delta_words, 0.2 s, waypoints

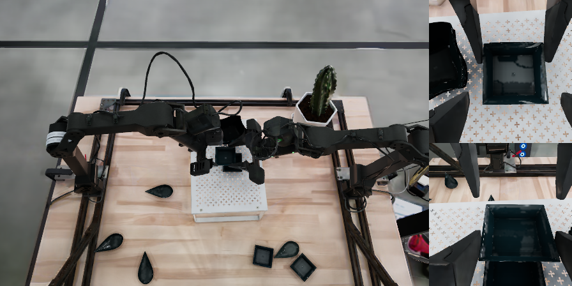R 53 815 346, -88 48 1, 1 1 100, 60. L 0 798 346, 53 85 -1, -2 0 -100, 72. Camera 1040, 0 90 43, 100 0 0

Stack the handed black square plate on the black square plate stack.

R right 11 down 7 near 1 tipaway 0 close 8 L left 6 up 9 tipaway 0 close 1
